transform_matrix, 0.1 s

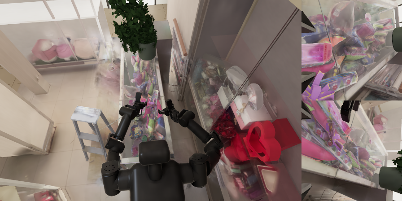R 596 -135 100, 77 35 -53, 42 -91 1, 106. L 684 58 71, 73 -21 -65, -28 -96 1, 73. Camera -114 11 1312, 54 -3 -84, -9 -100 -3
right matrix: 0.477 0.418 0.773 0.596 0.226 -0.908 0.352 -0.135 0.849 0.006 -0.528 0.100; gripper: 0.106
left matrix: 0.622 -0.277 0.732 0.684 -0.176 -0.961 -0.215 0.058 0.763 0.005 -0.646 0.071; gripper: 0.073

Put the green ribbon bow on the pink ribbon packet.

right matrix: 0.477 0.419 0.773 0.596 0.226 -0.908 0.353 -0.135 0.849 0.007 -0.528 0.101; gripper: 0.107
left matrix: 0.604 -0.359 0.711 0.662 -0.236 -0.933 -0.271 0.106 0.761 -0.004 -0.649 0.089; gripper: 0.076
